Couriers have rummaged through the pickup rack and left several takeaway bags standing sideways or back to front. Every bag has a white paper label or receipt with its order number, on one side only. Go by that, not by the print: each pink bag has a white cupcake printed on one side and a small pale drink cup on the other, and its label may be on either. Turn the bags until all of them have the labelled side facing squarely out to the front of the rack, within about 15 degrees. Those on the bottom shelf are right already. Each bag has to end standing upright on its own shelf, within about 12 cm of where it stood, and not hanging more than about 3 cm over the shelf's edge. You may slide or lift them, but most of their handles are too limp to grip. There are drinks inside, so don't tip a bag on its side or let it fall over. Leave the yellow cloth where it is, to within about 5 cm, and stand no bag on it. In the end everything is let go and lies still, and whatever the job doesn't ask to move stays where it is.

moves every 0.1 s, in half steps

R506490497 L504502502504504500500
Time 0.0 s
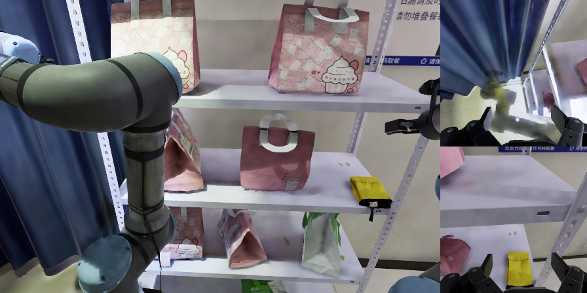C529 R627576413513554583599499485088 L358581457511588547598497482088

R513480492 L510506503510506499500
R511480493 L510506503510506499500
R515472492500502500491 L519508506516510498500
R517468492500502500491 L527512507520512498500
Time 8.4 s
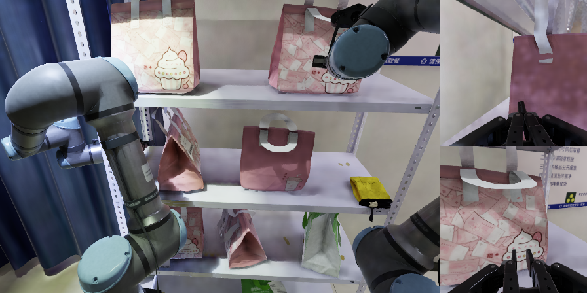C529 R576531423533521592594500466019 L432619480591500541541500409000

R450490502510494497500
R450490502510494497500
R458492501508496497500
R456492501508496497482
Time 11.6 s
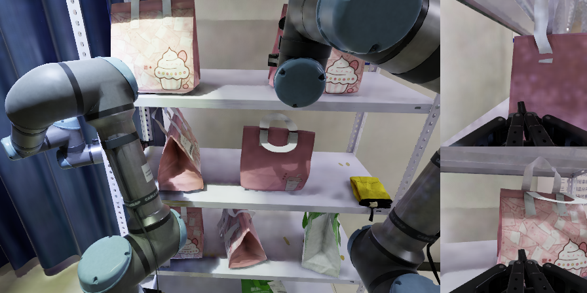C529 R547526423523501597597500477000 L432619480591500541541500409000

R490496499502498500500
R490496501
R490496501
R490498501
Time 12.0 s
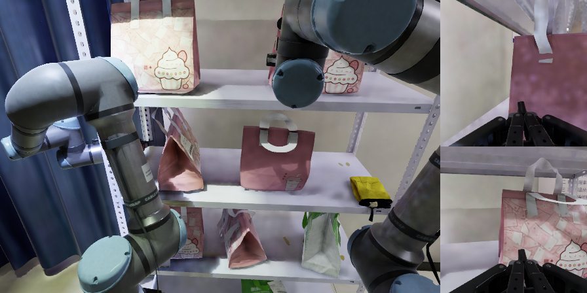C529 R546526423523501597597500477000 L432619480591500541541500409000

R492498501
R494498501
R498498500
R498500500
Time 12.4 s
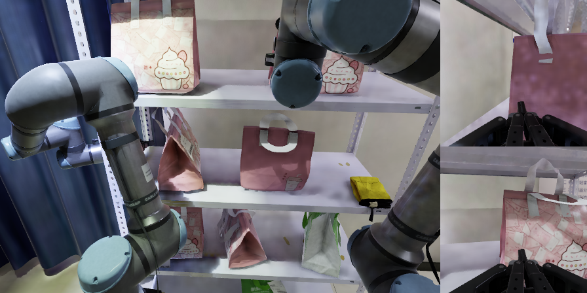C529 R545526423522501597597500478000 L432619480591500541541500409000

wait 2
R500500504 L512500497
R501500508502502500500 L523500493
R501500512 L535500490
R501500512 L533500492
R504498520 L536500498
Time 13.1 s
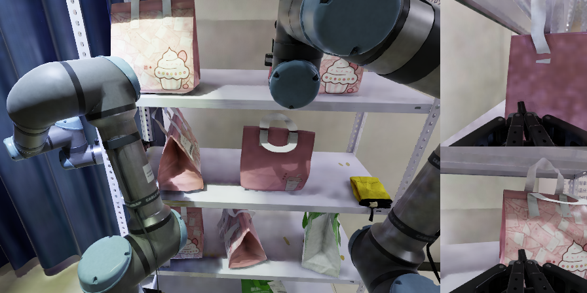C529 R545526425523500597597500477000 L435619479591500541541500409000

R506498530 L539500503
R509498537500504500500 L543500509
R509498543 L546500513
R508500535 L537500510
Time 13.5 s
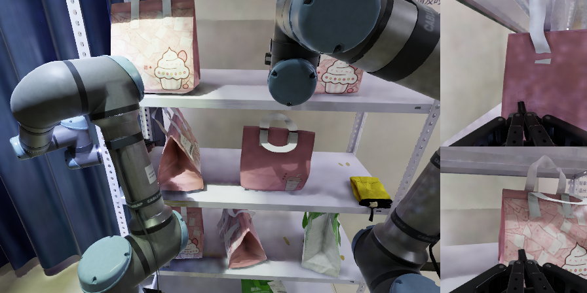C529 R546526428524500597597500476000 L440619480591500541541500409000

R507500537 L538500512
R505500540 L538500514
R503500544 L542500515
R504498546 L544500517
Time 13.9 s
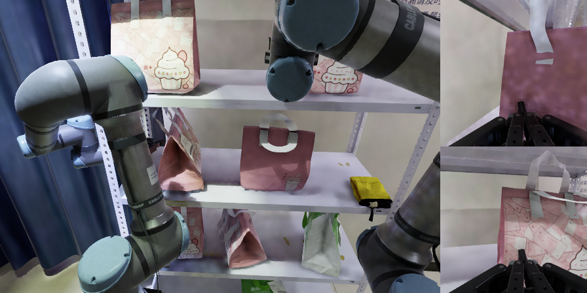C529 R547526433525500597597500475000 L444619482591500541541500409000

R503498538 L536502514
R499498538 L538502514
R495498539 L538502514
R491500543 L542500515
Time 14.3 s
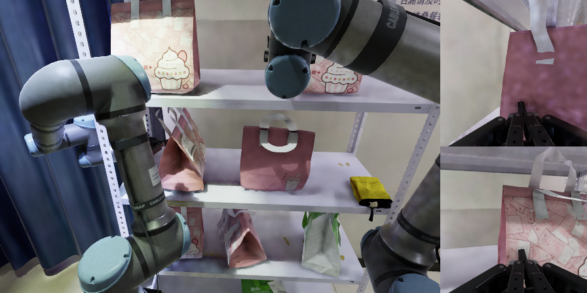C529 R547526438525500597597500475000 L449619483591500541541500409000

R489500546 L546500515
R492500537 L538500512
R490500537 L539500509
R491498539 L539500509
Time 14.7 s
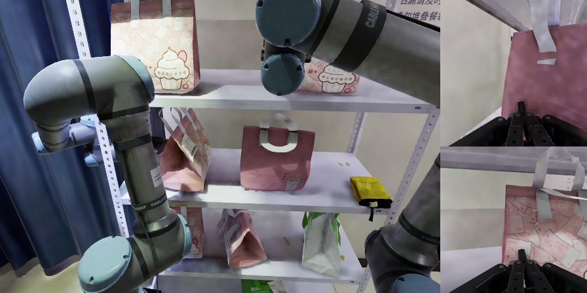C529 R546526443525500597597500475000 L453619485591500541541500409000

R489498542 L543500509
R489498546 L547500508
R490500537 L539500507
R493500539 L539500505
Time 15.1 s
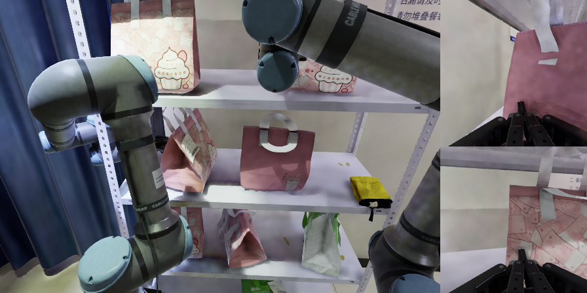C529 R544526448525500597597500475000 L458619486591500541541500409000

R493500539 L541500505500502500500
R493500543 L543500505
R493498545 L547500504
R495498539 L539500503
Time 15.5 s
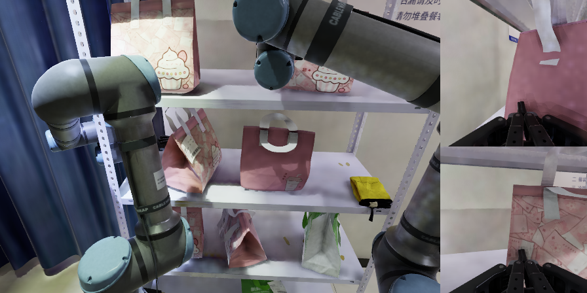C529 R544526453525500597597500475000 L463619486591500541541500409000

R497498539 L520500500
R499500540 L500502498
R500500532 L494502497
R500500530 L479502496
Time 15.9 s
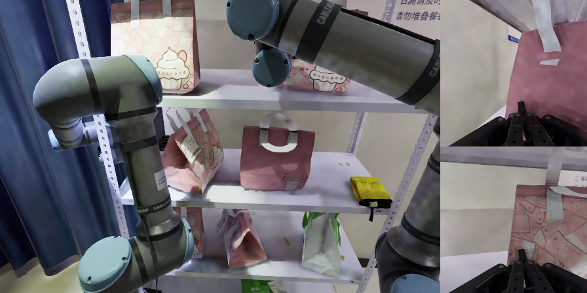C529 R543526457525500597597500475000 L465619486592500540540500408000

R501500526 L469500496
R503498526 L461500495
R503498524 L455500493
R503498526 L451500494
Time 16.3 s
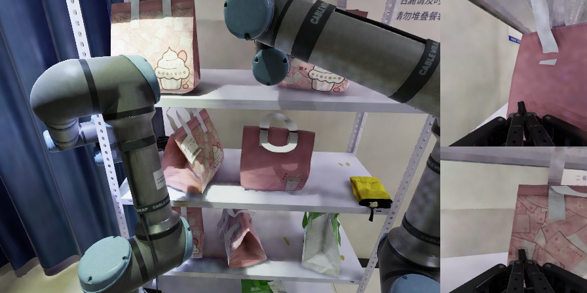C529 R544526460525500597597500475000 L461619485592500540540500408000

R503500526 L451502494
R502500520 L459502495
R499500508 L459502493
R496500497 L459500491
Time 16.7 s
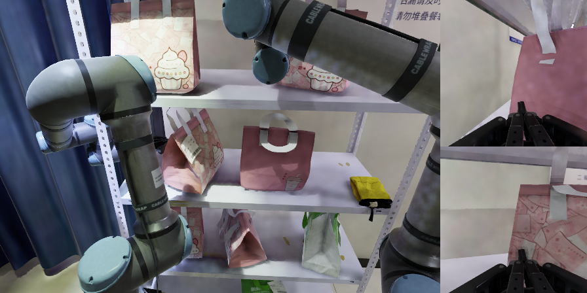C529 R544526462525500597597500475000 L456619485592500540540500408000

R494498487 L456500489
R491498479 L454500487
R491498475 L452500488
R491500473 L452500488
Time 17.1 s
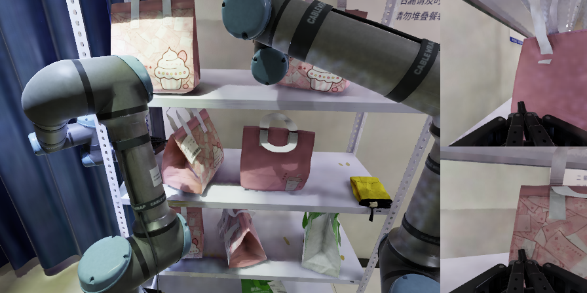C529 R543526461525500597597500475000 L450619483592500540540500408000

R491500473 L450500486
R491500479 L458500489
R493498477 L458500489500502500500
R495498474 L458500487
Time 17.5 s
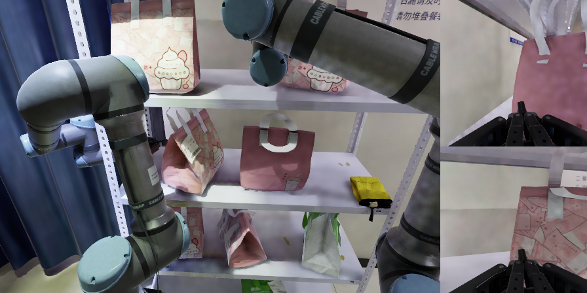C529 R542526458525500597597500475000 L445618481592500540540500408000

R497496472 L456500487
R498496470 L454500485
R498496470500498500500 L454500485
R498496468 L454498483
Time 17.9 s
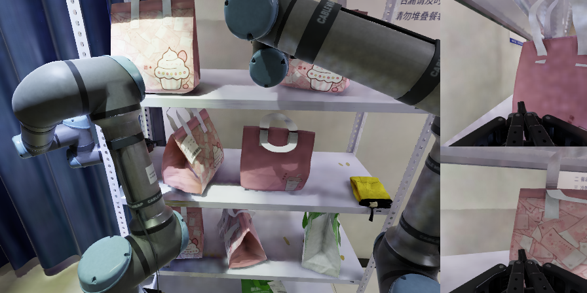C529 R541526455525500597597500475000 L441618480592500540540500408000

R498496468 L452498484
R498496468500496500500 L452498484
R499498474 L458500487
R510494479500494500516 L460500487
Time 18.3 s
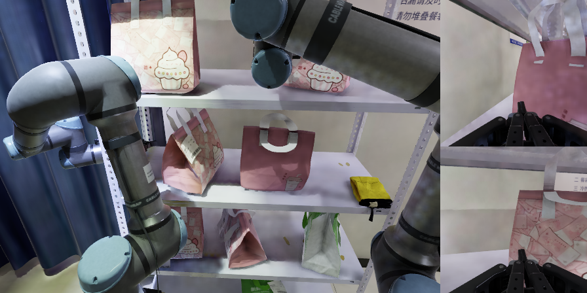C529 R541525451523500597597500477000 L435618478592500540540500408000

R520492481500490500516 L460500485
R530488484500488500516 L458500483500502500500
R537486486500486500516 L456500483
R541484485500486500506 L453500481
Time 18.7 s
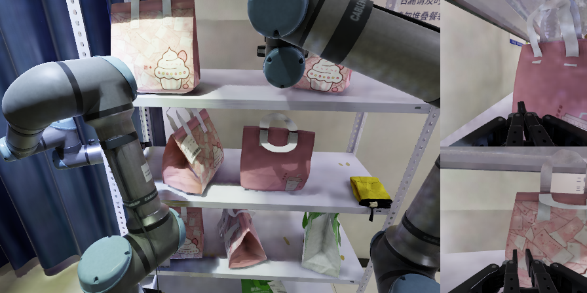C529 R544524449519500598598500481017 L430618476592500539539500408000

R543484487500484500500 L453500481
R545484487500484500500 L451500482
R545484487500484500500 L451498482
R537486490500488500500 L460500485
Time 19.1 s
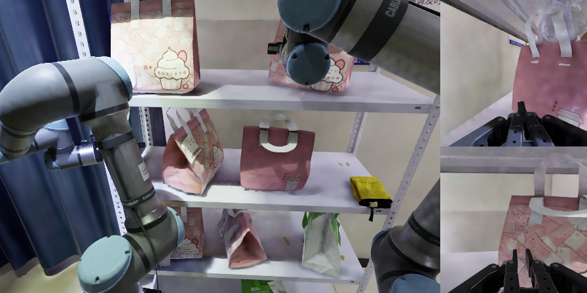C529 R549522447513500599599501487017 L424618473592500539539500408000

R537486488500488500514 L462500482
R539486487500488500514 L461500480
R541484487500486500514 L459500479
R542484485500486498514 L457498477
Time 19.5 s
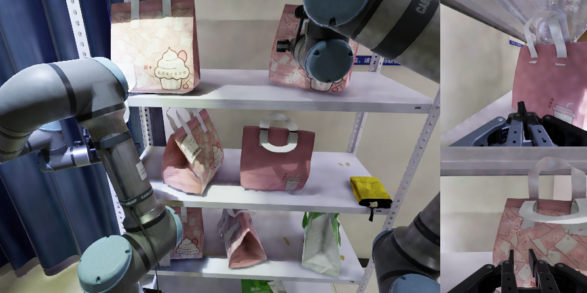C529 R554520446507500600600501493028 L420617471592500539539500408000

R542484485500484498500 L457498477
R544484485500484498500 L455498475
R544484485500484500500 L455500475
R544484485500484500500 L455500475
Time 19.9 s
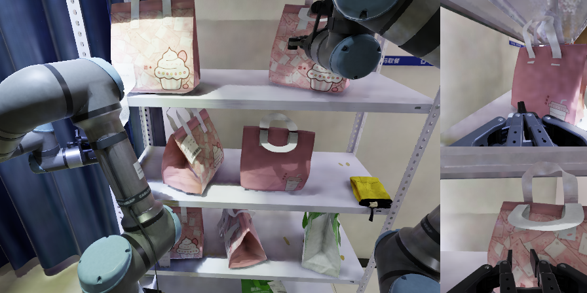C529 R559518444501500600600500499031 L415617468592500539539500408000

R537486488500488500500 L463500480
R537486486500488500514 L465500478
R536486484500488500514 L465500476
R538486483500488500514 L464500472
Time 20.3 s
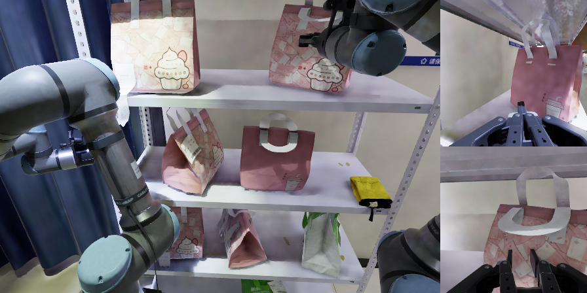C529 R563517442495500600600500505035 L410617465592500539539500408000

R540484481500486500514 L462500468
R542484481500486500505 L462498468
R542484481500486500500 L462498466
R542484481500486500500 L462498466
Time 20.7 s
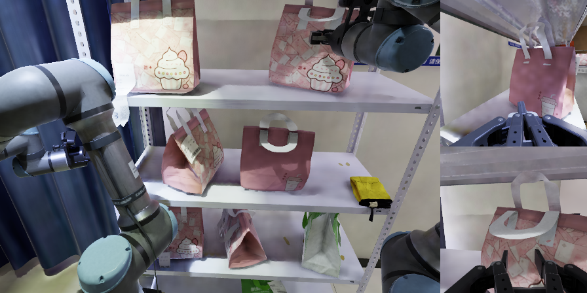C529 R568515440490500599599500510045 L406617461592500539539500408000

R542484481500486500500 L462500466
R536486484500488500500 L468500472
R534486484500490500513 L470500469
R535486486500490500513 L474500467
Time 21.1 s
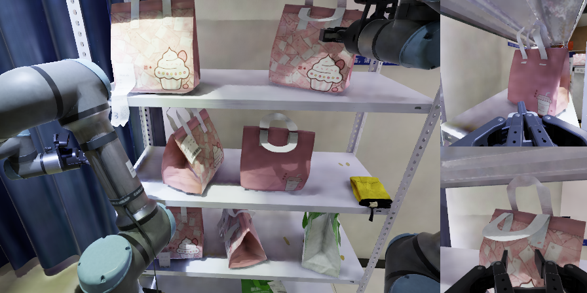C529 R573513438485500599599500515045 L402617458592500539539500408000

R537486486500490500513 L474500465500498500500
R537486486500490500513 L473498461
R538486483500488500500 L475498459
R538486483500488500500 L475498457
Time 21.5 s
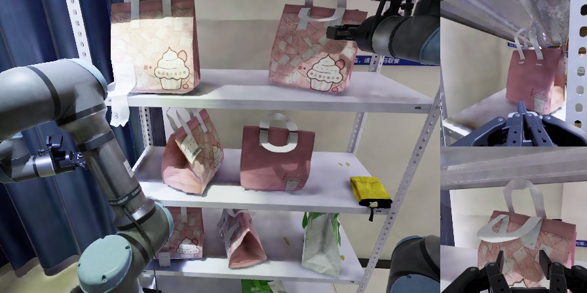C529 R577512437480500598598500520058 L399616453592500539539500408000

R538484483500488500500 L475498457
R538484483500488500500 L475498457500498500500
R533486486500490500500 L480500464
R531488486500492500509 L481500462
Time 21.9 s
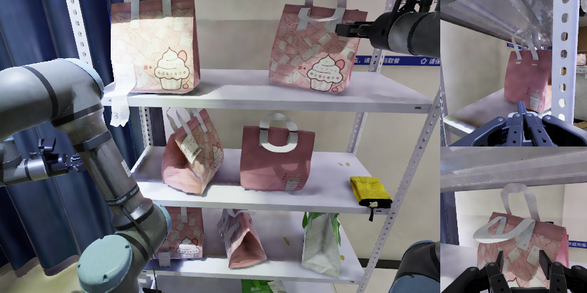C529 R581510435476500597597500524058 L396616448592500540540500408000

R529490488500492500509 L485500461
R529490490500494500509 L487498457500498500500
R529490490500494500509 L489498455
R527490493500494500500 L490498453500496500500
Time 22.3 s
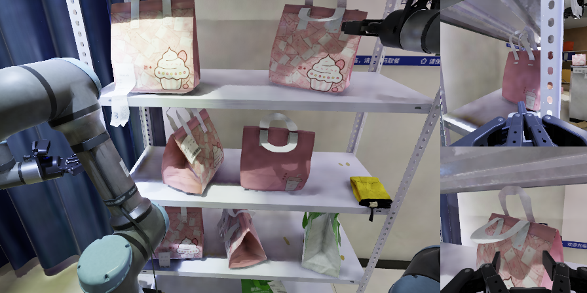C529 R585509434473500596596500527067 L394616443591500540540499409000

R527490493500492500500 L490498451
R527490493500492500500 L490498451
R529490492500492500500 L490500451
R525492493500494500500 L491500459
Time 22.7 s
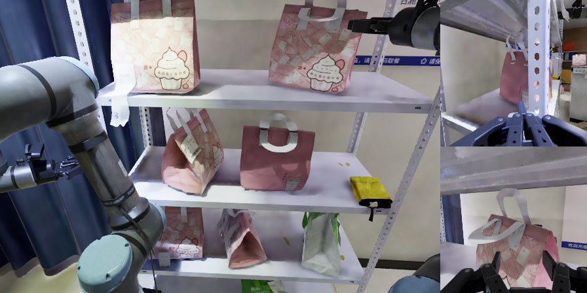C529 R588508433470500595595500530067 L393616438591500542542499409000

R525492493500494500510 L497500460500498502500
R526494495500494500510 L503498459
R526494495500494500510 L509498457500496500500
R528492495500494500510 L511498454
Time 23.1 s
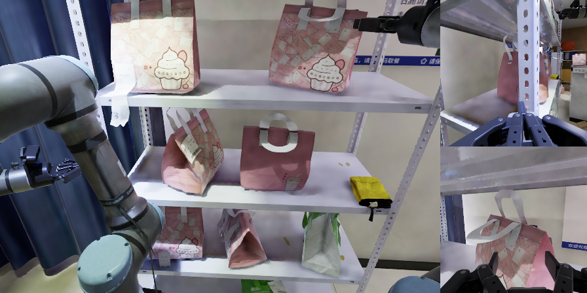C529 R591507432467500595595500533075 L393615433591500542542500409000

R528492495502494500500 L513498454
R530490496502494500500 L515498454
R530490496502494500500 L514498452500496500500
R530492496500492500500 L514498452
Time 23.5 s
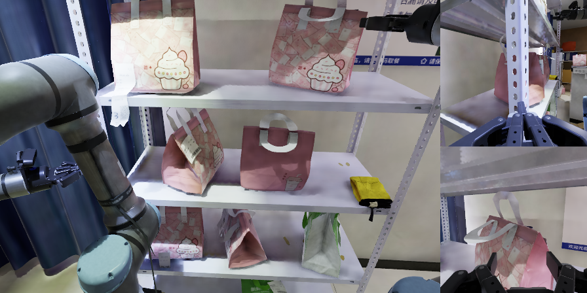C529 R595507432465500594594500535076 L395615427590500544544499410000

R526492497500494500500 L511500460
R526492497500494500512 L516500466
R524492497500494500512 L521500473
R524492497500494500512 L525500477
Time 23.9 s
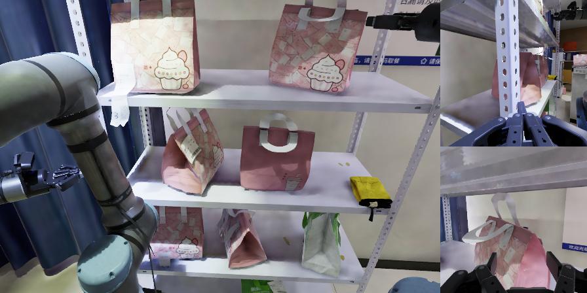C529 R597506431463500593593500537076 L396615423590500544544500410000

R524494499500494500512 L528500481500498500500
R524494499 L526498483
R522494499 L524498485
R520494500500496500500 L522500485
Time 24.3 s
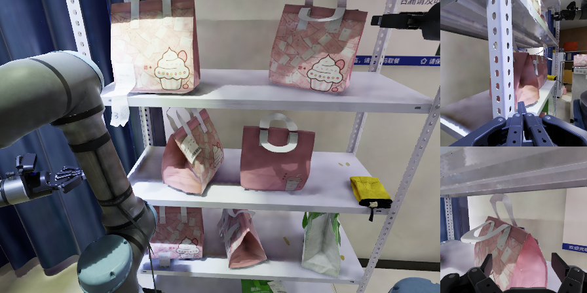C529 R600505431461500592592500539088 L400615421589500545545499411000

R518494498 L521500487
R516494498 L519500488500498502500
R514496498502496500500 L517500490
R512496499 L515500490
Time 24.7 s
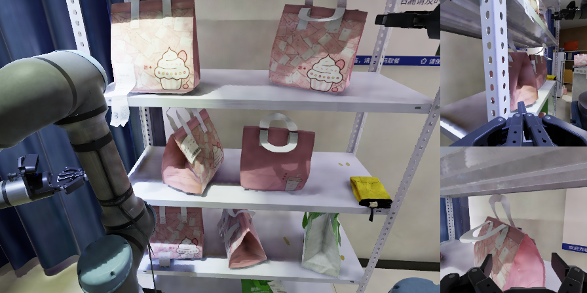C529 R602505431459500591591500541088 L402615419589500546546500411000

R512496501 L513500492
R510496501 L513500492
R510496501 L511500493
R508496499500498500500 L511500493
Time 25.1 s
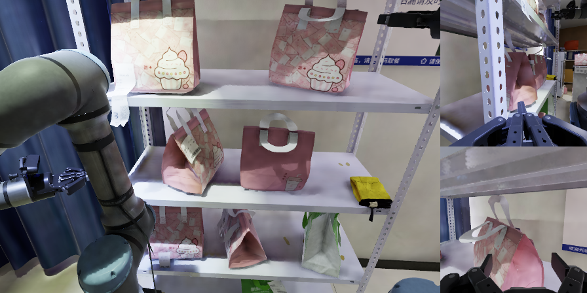C529 R604505431459500591591500541088 L404615418589500546546500411000

R508496499 L509500493
R508496499 L507500495
R506498499 L507500495
R506498499 L507500495
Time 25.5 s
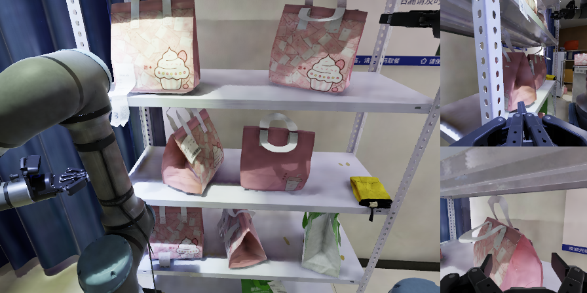C529 R605504431458500591591500542088 L405614418589500546546500411000

R506498499500498500500 L507500495500498500500
R506498499 L507500495
R506498499 L507500495
R506496499 L507500495
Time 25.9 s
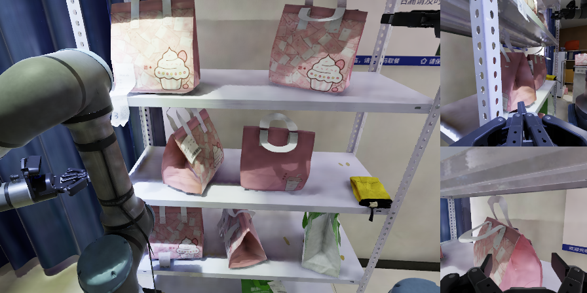C529 R605504431457500590590500543088 L406614417589500546546500411000

R506496499 L507502495
R506496501 L507502495
R506498499 L506502497
R504498500 L504500498
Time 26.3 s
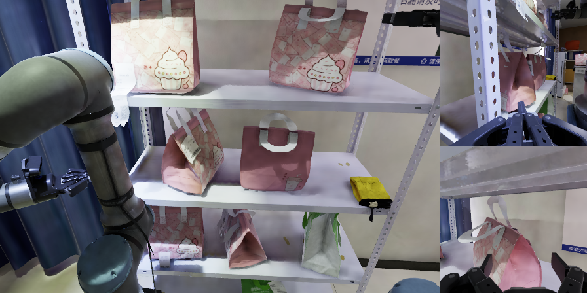C529 R606504431457500590590500543088 L406614417588500547547500412000

hold
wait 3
R497498510 L512498499
R492498519 L524496497500502500500
R489498527 L536496496
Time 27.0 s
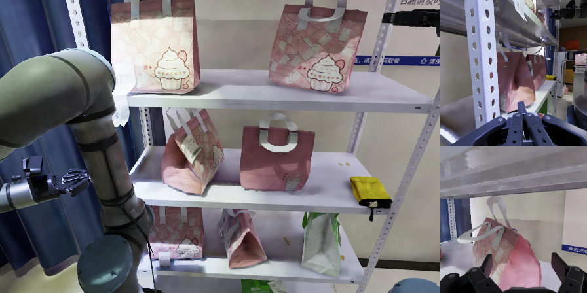C529 R606504432457500590590500543088 L408614416589500547547500411000

R486500534 L542494495500504500500
R484500536 L546494495500506500500
R487500530 L538494495
R486500532500498500500 L540494495
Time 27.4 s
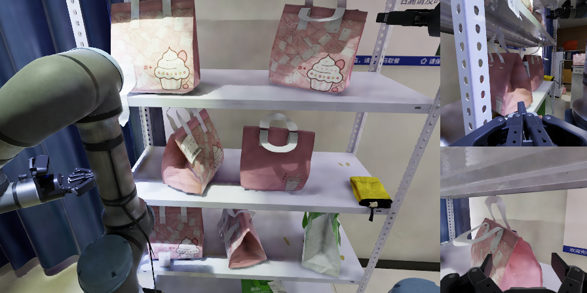C529 R604504435457500590590500543088 L413613416589500545545500411000

R484500534 L542494497500504500500
R480500539 L544494497500506500500
R479500543 L548492496
R477500543500498500500 L548492496500506500500
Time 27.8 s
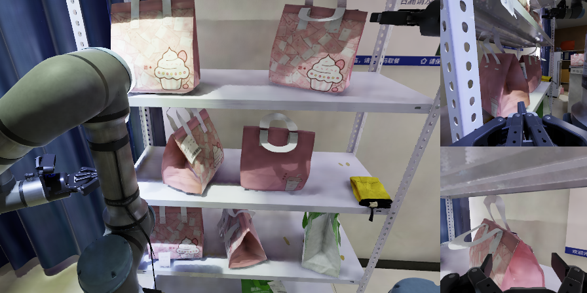C529 R602504440456500590590500544088 L418613415590500543543500410000

R482500536 L540494497
R480500535500496500500 L540494499500504500500
R478500535500492500500 L540494499500506500500
R474500537500490500500 L544494499
